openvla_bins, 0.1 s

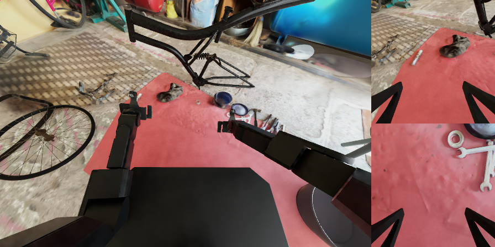R 266 32 761, 3 11 99, 100 8 -4, 99. L -248 -91 634, -10 -49 87, 99 6 15, 99. Base. Camera 770, 0 -49 -87

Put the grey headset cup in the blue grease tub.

128 128 128 128 128 128 254 128 128 128 128 128 128 253 132 127 129
